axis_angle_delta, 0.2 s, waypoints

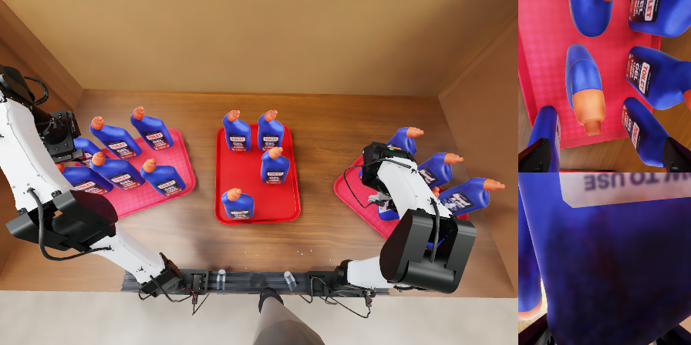R 207 -456 199, -26 -90 -34, 95 -31 10, 56. L 319 477 280, 20 13 -97, 90 37 23, 72. Camera 5 6 811, 42 -1 -91, 1 -100 1

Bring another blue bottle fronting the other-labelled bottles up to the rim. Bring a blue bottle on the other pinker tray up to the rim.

right position: -0.1 -0.6 0.8; rotation: -0.87 0.45 0.20 8.9; gripper: 1.7
left position: 0.0 0.0 -0.1; rotation: 0.98 0.18 -0.04 0.1; gripper: 7.2
